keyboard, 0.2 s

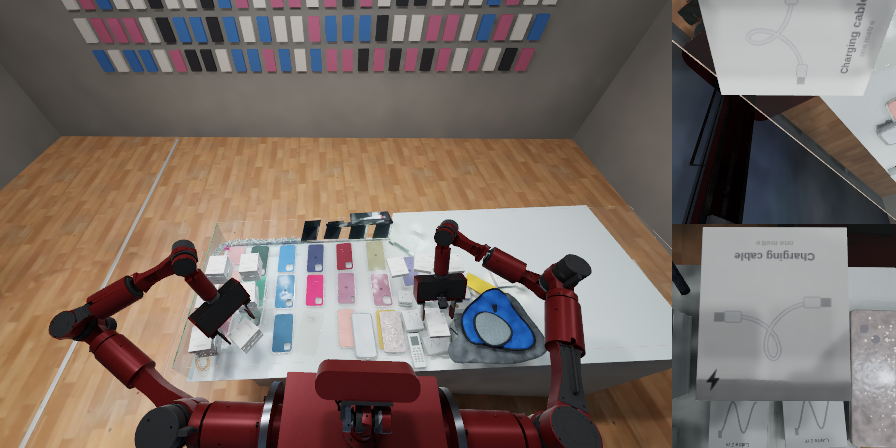R 328 969 408, 3 87 -50, -100 0 -5, 92. L -322 911 347, 29 93 -22, 60 0 80, 92. Camera 1017, -1 76 65, 100 2 0

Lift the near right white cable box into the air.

R> d2 f4 w2 x1 L> x1
